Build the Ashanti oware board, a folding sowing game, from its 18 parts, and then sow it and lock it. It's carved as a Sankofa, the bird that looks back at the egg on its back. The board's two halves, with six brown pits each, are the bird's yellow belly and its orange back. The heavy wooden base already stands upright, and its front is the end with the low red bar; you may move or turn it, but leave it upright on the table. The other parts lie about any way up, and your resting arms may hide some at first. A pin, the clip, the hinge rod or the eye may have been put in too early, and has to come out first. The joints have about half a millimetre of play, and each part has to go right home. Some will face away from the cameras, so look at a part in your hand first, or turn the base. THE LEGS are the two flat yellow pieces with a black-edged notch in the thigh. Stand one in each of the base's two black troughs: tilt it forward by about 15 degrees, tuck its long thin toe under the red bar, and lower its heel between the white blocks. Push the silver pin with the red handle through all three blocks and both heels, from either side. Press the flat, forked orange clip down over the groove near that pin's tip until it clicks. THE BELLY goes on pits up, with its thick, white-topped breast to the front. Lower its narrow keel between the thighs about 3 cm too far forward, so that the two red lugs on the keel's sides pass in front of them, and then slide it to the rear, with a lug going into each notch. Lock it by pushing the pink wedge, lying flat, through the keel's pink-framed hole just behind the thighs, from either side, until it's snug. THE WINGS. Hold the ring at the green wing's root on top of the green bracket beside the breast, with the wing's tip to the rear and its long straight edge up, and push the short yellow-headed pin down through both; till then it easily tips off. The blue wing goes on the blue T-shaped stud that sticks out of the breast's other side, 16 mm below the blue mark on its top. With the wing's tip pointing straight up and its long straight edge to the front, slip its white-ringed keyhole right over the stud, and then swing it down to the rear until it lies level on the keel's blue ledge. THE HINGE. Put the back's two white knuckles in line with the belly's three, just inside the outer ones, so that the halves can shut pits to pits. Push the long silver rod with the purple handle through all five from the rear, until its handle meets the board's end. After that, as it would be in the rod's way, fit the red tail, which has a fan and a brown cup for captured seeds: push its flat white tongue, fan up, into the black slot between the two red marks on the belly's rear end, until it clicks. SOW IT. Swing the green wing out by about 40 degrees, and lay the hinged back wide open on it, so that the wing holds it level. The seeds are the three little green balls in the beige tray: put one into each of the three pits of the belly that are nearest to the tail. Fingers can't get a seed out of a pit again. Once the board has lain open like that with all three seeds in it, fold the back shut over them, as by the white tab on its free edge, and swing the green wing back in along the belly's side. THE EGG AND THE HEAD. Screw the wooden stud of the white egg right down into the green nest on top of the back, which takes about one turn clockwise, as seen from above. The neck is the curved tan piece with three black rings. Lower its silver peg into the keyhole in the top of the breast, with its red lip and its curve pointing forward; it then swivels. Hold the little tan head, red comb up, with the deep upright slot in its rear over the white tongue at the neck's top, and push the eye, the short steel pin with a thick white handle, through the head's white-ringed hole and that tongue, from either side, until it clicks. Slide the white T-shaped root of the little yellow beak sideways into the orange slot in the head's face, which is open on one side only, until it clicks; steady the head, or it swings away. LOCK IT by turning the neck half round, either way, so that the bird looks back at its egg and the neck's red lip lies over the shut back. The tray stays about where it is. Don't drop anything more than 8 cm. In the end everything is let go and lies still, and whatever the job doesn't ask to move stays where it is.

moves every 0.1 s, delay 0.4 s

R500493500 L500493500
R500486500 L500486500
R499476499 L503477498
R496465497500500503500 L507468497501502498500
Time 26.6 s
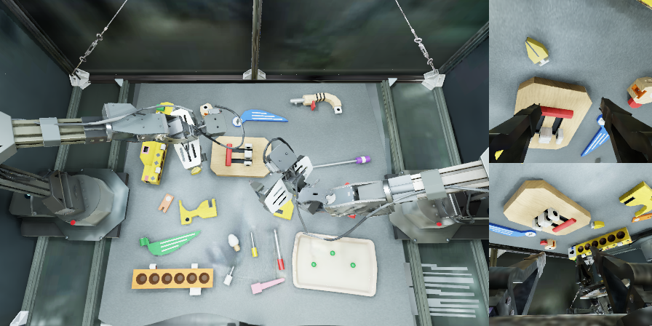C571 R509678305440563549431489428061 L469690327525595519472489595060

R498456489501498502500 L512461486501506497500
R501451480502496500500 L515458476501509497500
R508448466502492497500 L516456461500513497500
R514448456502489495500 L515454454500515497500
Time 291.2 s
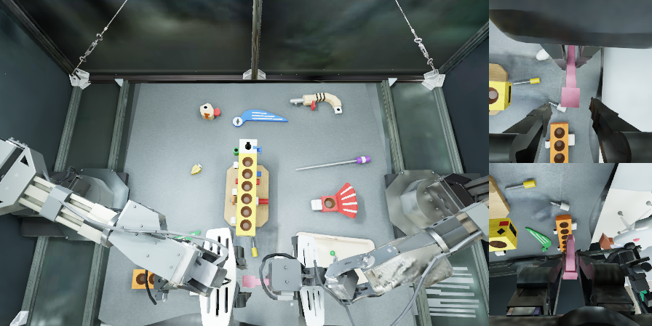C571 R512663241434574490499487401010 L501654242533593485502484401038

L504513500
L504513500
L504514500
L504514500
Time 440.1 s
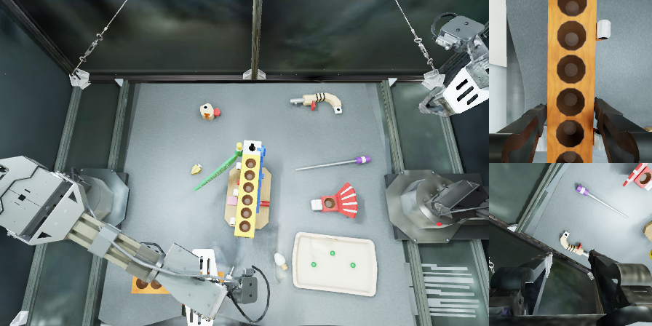C571 R595633329484595526420502441044 L469677241472596508500492600046

L517479530517502490490
L512484522513501493490
L512485524513501493490
L514483529516502492490
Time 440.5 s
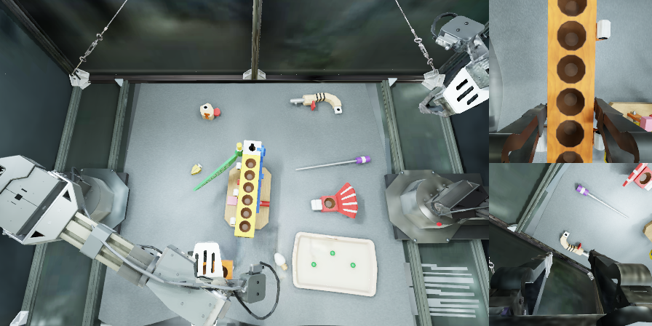C571 R595633329484595526420502441044 L474668248481595523502477597046

L517480534519502490490
L517478534521503490490
L517478533521504490490
L517478532521504491490
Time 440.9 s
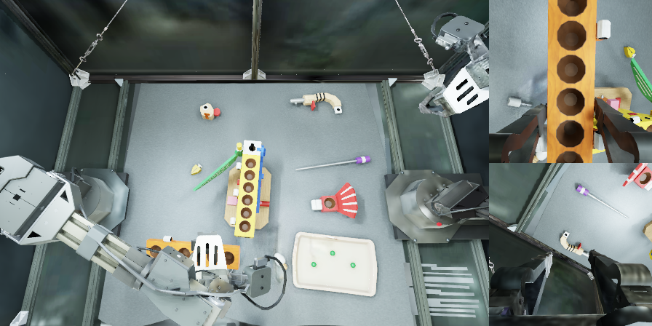C571 R595633329484595526420502441044 L479663257489591540501459591046

R497493499499500500516 L516478532522504491490
R494487499498499501516 L515478532523504492490
R483483497495496503510 L513478529523504493490
R474483496492494505500 L513478528523505493490
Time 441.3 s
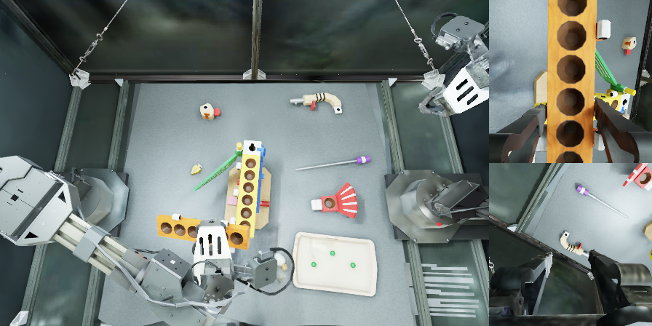C571 R595633329484595525420502441047 L485655270502577563498437577046

R465485495489492506500 L513479525522505494490
R460486494487491507500 L513479521521506494490
R469491495490493505500 L510484515516504496490
R468492494490492506500 L510485512515505497490
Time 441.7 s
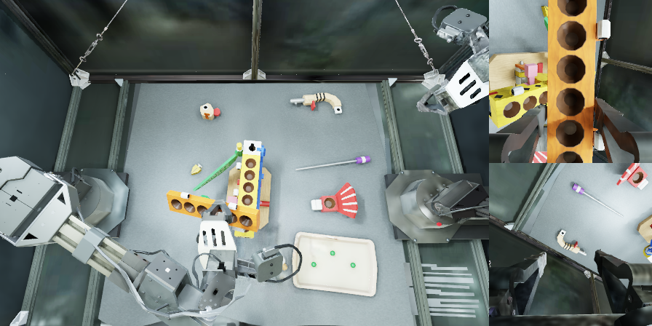C571 R591628329480596520421497438059 L489649278511561579495421562046

R464492493489491507500 L511483512517506497490
R467493493489492506500 L509486511516505497490
R466493492489491507500 L510485509516505497490
R462492490488490507500 L511484508518506497490
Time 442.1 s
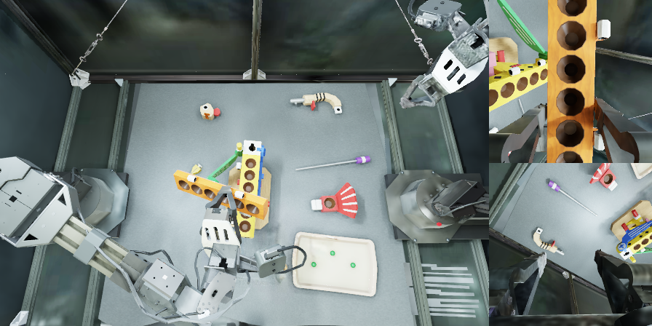C571 R579625328473596505428483433059 L493643283518544588493412546046

R467493491490491506500 L510486506516506497490
R467494489489491507500 L511487504517506498490
R464493489487490508500 L512486503518507498490
R470494489489492507500 L511490501515506499490
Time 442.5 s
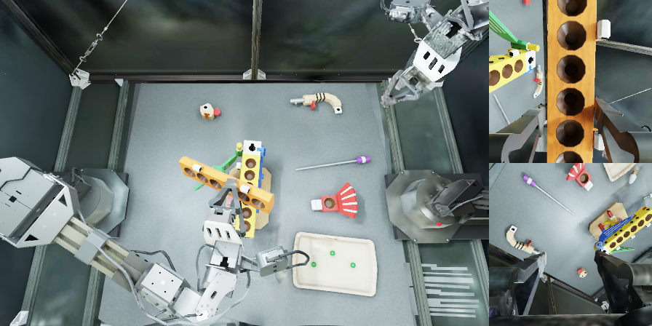C571 R567624327466593489436469430059 L496637286525528593491405531046

R468494488488491507500 L512490500516507500490
R464493486487490508500 L513490498519508500490
R471494488490491506500 L511493498516506500490
R470493486489491507500 L512495495517507500490
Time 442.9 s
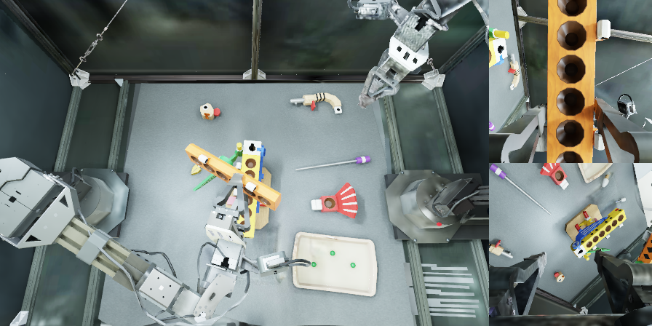C571 R555623325462588472446454429059 L500632287533511594489402516046

R467493484487490508500 L515496493518508500490
R474493486489492507500 L512499494515507501490
R472493484488491507500 L512501493514507501490
R468493483486490509500 L514502492516508501490
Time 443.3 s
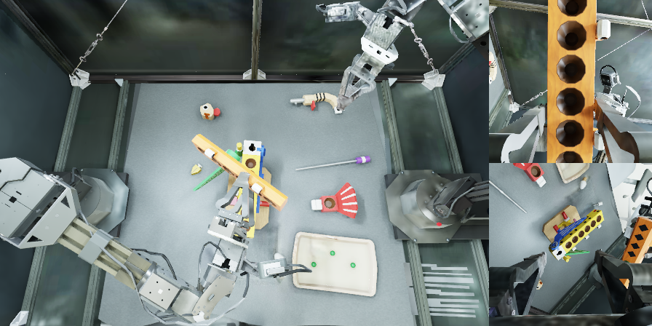C571 R544623322460581457456441432059 L503627287540495592488401500046

R475493485489492507500 L512503494513506501490
R474493483489492508500 L511507495512506502490
R470493481487491509500 L511509496512506501490
R478493484490493508500 L510509497510504501490
